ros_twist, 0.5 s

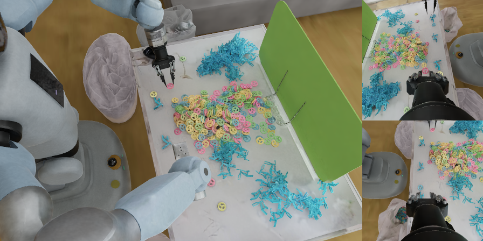R 407 -210 71, 0 30 -95, 100 1 0, 41. L 448 174 71, 12 -39 -91, -99 1 -13, 29. Camera 344 -481 1005, 11 45 -89, 97 -23 0

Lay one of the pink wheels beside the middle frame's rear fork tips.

right_twist: {linear: {x: 0.063, y: -0.070, z: 0.004}, angular: {x: -0.01, y: 0.00, z: 0.00}}
right_gripper: {position: 0.046}
left_twist: {linear: {x: -0.045, y: -0.094, z: 0.002}, angular: {x: -0.21, y: -0.25, z: -0.11}}
left_gripper: {position: 0.018}
